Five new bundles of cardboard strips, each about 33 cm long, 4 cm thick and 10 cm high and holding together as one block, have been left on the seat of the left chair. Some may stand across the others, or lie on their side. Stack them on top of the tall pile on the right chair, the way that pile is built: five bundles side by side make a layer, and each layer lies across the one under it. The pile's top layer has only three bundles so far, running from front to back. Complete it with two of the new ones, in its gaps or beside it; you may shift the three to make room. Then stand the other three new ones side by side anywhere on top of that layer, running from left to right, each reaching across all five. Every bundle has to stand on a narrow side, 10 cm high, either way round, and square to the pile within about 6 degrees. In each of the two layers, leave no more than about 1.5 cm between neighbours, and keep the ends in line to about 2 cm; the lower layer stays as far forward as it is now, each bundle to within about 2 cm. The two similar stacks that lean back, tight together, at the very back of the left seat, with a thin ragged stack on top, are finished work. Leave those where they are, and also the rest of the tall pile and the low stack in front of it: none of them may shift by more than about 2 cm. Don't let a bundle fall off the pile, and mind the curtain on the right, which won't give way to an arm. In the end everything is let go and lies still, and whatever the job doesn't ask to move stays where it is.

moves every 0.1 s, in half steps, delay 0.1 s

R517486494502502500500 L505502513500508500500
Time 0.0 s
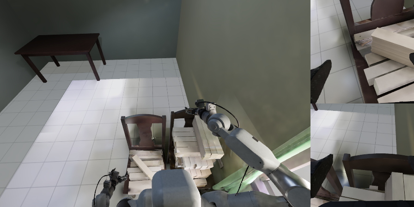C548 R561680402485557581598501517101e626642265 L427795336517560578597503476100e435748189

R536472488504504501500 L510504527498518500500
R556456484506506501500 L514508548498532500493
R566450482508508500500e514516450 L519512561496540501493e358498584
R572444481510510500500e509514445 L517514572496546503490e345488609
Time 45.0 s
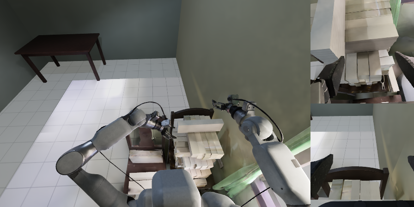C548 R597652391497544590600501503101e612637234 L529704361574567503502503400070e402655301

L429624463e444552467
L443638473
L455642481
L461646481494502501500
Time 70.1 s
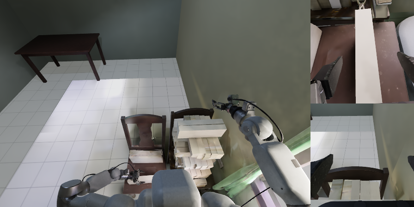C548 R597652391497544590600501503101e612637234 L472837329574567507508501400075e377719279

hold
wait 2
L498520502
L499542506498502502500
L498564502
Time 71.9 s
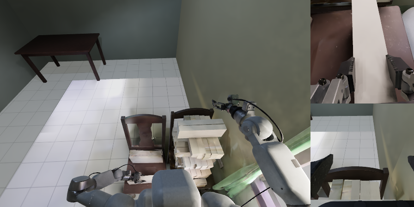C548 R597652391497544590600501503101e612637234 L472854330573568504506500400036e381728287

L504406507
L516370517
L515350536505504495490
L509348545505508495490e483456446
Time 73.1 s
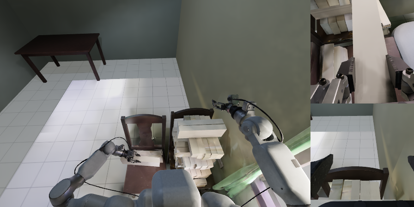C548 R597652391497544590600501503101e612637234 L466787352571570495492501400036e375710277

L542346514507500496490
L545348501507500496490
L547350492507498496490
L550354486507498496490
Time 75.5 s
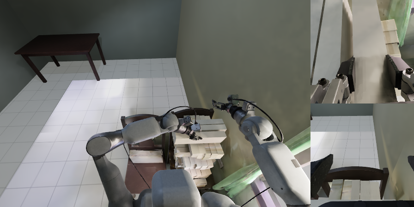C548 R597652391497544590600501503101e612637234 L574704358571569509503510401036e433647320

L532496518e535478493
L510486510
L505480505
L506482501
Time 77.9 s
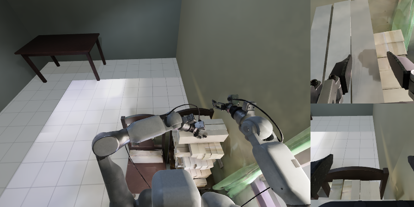C548 R597652391497544590600501503101e612637234 L578699360575566509503511401050e437642316

L371478500491498496526e398508450
L361498492487500497520e391520445
L360506492487500497528
L368504492487500497519
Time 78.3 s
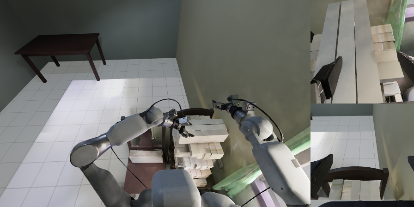C548 R597652391497544590600501503101e612637234 L554690360579562506503506400078e418644307

L401510494489500498518
L430514496492498500510
L466520493495500503506e486500480
L486522493495500505500e500492490
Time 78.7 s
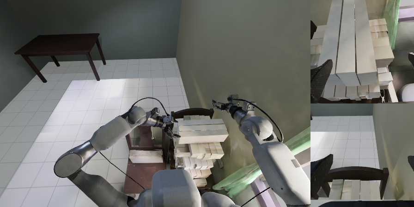C548 R597652391497544590600501503101e612637234 L536687360581558504503502400099e405650300

L496524493495500505500
L497524495495500505500
L497526495495500505500
L497524495495500505500
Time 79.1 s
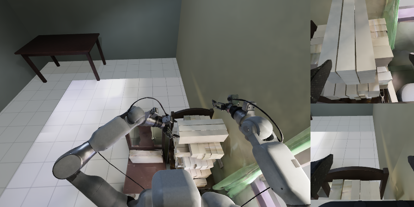C548 R597652391497544590600501503101e612637234 L535687360581558504503502400099e404649298

L499518496
L500512498
L500508498
L500504498
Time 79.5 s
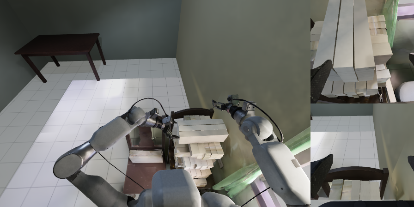C548 R597652391497544590600501503101e612637234 L535690359580560503503500400099e405649299

hold
hold
hold
hold
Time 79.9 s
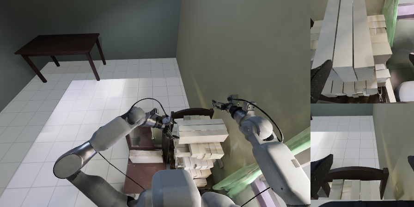C548 R597652391497544590600501503101e612637234 L535690359580560503503500400099e405649299

hold
hold
hold
hold
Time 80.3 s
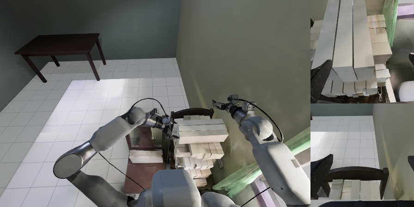C548 R597652391497544590600501503101e612637234 L535690359580560503503500400099e405649299

hold
hold
hold
hold
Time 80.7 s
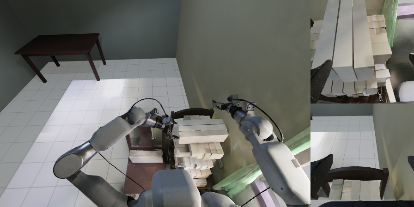C548 R597652391497544590600501503101e612637234 L535690359580560503503500400099e405649299

done
